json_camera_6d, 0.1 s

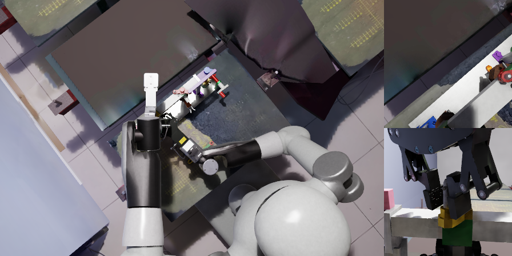R -121 -38 1138, -71 -69 -14, 69 -72 5, 28. L -120 -25 1075, -3 -17 99, 100 -2 3, 21. Camera 1302, 0 -8 -100
{"right": {"position": [-0.121, -0.038, 1.138], "rotation": [0.139, 0.058, -0.989, 0.690, -0.722, 0.055], "gripper": 0.028}, "left": {"position": [-0.120, -0.025, 1.075], "rotation": [-0.010, -0.985, -0.169, 0.999, -0.015, 0.028], "gripper": 0.021}}

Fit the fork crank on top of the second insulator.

{"right": {"position": [-0.121, -0.036, 1.145], "rotation": [0.135, 0.057, -0.989, 0.689, -0.723, 0.052], "gripper": 0.000}, "left": {"position": [-0.120, -0.025, 1.075], "rotation": [-0.010, -0.985, -0.170, 1.000, -0.014, 0.027], "gripper": 0.021}}
